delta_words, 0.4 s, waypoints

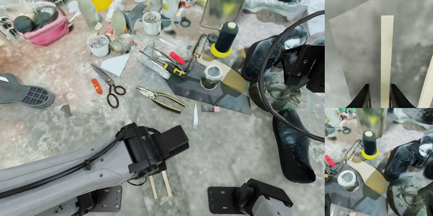R 284 239 214, 3 52 85, 100 -2 -2, 98. L -52 519 36, -4 100 -3, 97 5 26, 22. Camera 551, -1 92 40, 100 1 0

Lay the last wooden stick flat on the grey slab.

R left 59 down 37 away 44 tipnear 6 ccw 4 tipright 4 close 11 L right 11 up 35 away 7 tipaway 5 tipright 10 open 2
